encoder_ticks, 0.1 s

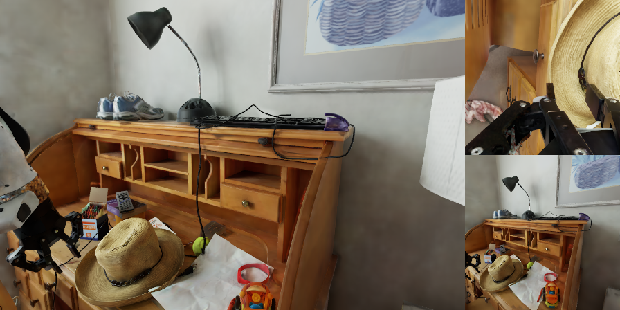R joints 11 -13 -17 -171 53 176 20, 363 -77 132, 33 9 -94, 93 16 34, 39. Camera 234 -659 470, 77 61 -19, 62 -78 1
2169,1902,1852,106,2656,4048,2271,39

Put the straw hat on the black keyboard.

2259,1946,1778,144,2801,4057,2162,39
